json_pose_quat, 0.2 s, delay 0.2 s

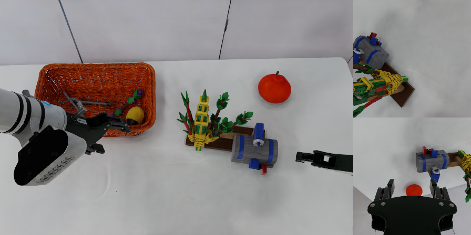R 338 -274 194, 43 11 -89, 17 96 20, 63. L 394 115 195, 23 -48 -85, -36 77 -53, 62. Camera 110 -6 764, 50 -1 -87, -2 -100 0
{"right": {"position": [0.338, -0.274, 0.194], "rotation": [0.214, 0.108, 0.967, 0.081], "gripper": 0.063}, "left": {"position": [0.394, 0.115, 0.195], "rotation": [0.062, -0.211, 0.938, -0.268], "gripper": 0.062}}

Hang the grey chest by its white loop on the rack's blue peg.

{"done": true}
